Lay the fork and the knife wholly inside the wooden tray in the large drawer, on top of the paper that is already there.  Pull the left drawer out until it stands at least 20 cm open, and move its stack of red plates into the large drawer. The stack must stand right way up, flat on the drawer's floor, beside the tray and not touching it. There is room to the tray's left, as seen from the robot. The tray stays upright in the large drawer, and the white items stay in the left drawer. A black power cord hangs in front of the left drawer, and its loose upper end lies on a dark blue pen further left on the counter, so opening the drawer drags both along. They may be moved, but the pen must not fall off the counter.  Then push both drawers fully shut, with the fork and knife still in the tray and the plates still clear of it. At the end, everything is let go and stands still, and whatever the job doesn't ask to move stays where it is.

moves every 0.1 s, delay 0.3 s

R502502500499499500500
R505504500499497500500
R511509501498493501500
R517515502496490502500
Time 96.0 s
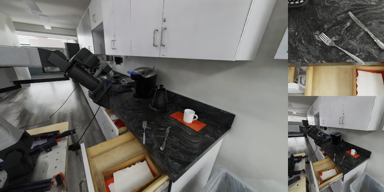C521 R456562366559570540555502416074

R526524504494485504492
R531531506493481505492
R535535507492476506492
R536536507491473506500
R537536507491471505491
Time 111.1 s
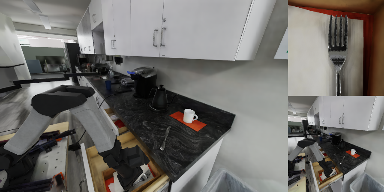C521 R483651331533591526558502419024

R500492499
R500480499
R499468499
R500449500
R502432501500499499500
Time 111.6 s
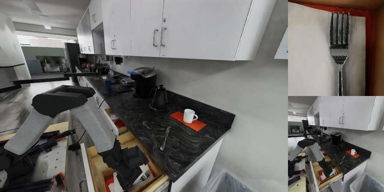C521 R483652331533591526558502419024

R507422505501498498500
R510419509502496498500
R513417513504495498500
R515414516505494498500
R513420518506492498500
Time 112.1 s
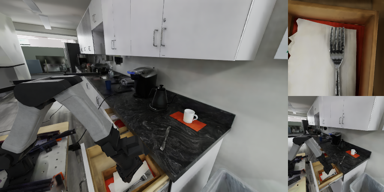C521 R484636331535590526558500419024

R511427519506492498500
R511439523506490499500
R514446526507489499500
R524455532508487496507
R532467537509486495508
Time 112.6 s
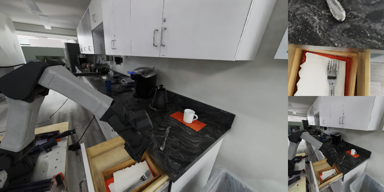C521 R495611336540586531562499421024

R537488542510484497511
R540500545510483498505
R535503541510484498507
R530498536509486497500
R521492528507488497505
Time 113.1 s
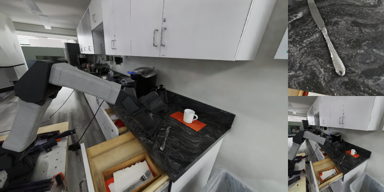C521 R512598349545578543571498430035

R517489522506490497500
R508490516505492499500
R502493511504493500500
R496496507502494502500
R495496505501495502500
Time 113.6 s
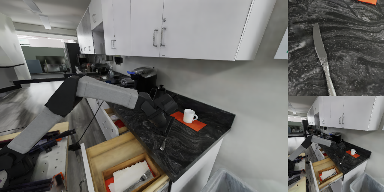C521 R526600360544571555579499438042

R495495504501496502500
R495495504501496502500
R495494504501496502500
R495494504501496502500
R495496503501497501500
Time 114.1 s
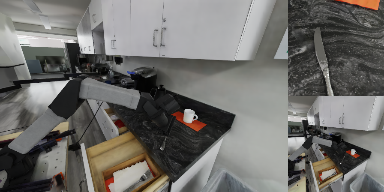C521 R527600361543570557580500440042

R495498502
R496500501
R497500500
hold
hold
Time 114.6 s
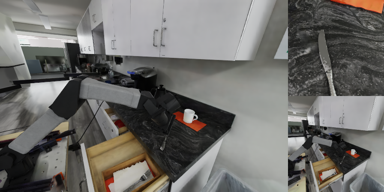C521 R526599362541570559582501442042

hold
R501501501
R502502503
R506506508
R510509512
R515514516
R518517517
R516518514
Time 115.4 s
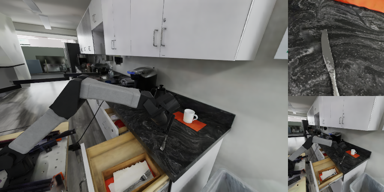C521 R526599364539570559582502443042

R514518511499503501500
R511517506499504502500
R510516503499504501500
R507516500499505501500
R506516498499505501500
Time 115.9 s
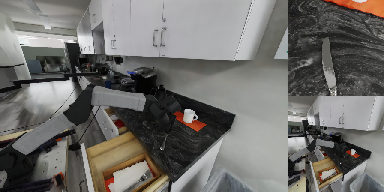C521 R531605371538569561584501446042

R507520498499504500500
R507526498499504500500
R507530498499504500500
R506532497499504500500
R507528497499504499500
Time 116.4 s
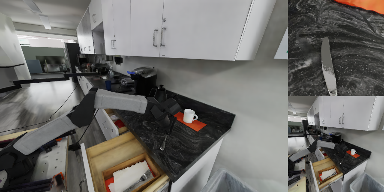C521 R531608372538570561584502445042

R508524498499504499500
R510520498499504498500
R510518498499504498500
R509516498499504498500
R508515498499504498500
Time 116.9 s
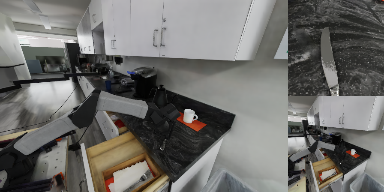C521 R530615372537571561584504445042

R507514498499504498500
R506513498499504499500
R506511498499504499500
R507509498499503498500
R507509497499503498500
